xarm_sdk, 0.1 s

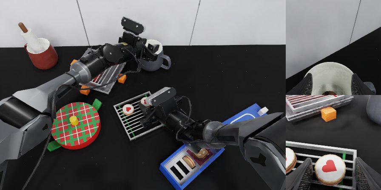R 392 -51 30, 73 54 -42, 60 -80 0, 49. L 572 -56 107, 69 -59 -42, -62 -78 6, 47. Camera 16 -37 628, 56 0 -83, 1 -100 0
right.set_servo_cartesian([392.5, -51.3, 29.6, 179.6, -65.4, 37.0])
right.set_gripper_position(419)
left.set_servo_cartesian([572.3, -56.4, 107.2, 172.4, -64.9, -31.8])
left.set_gripper_position(399)

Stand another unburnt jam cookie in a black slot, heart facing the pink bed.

right.set_servo_cartesian([391.6, -48.6, 29.5, 179.1, -65.3, 38.3])
right.set_gripper_position(429)
left.set_servo_cartesian([572.3, -56.4, 107.0, 172.5, -64.8, -31.9])
left.set_gripper_position(404)
